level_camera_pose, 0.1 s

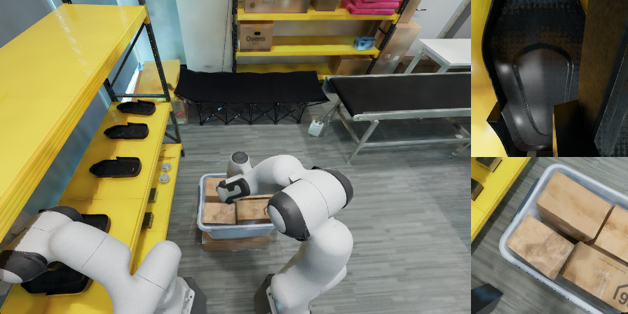R 5 956 576, -9 99 11, 82 0 58, 78. L -855 1022 199, 55 83 0, 0 0 100, 4. Camera 1157, 1 78 63, 100 -2 0
R501739394491599511582500558078 L286755300555583500500500600004

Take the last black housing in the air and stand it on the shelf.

R501739394491599511581500558078 L285756284554584503496499600000
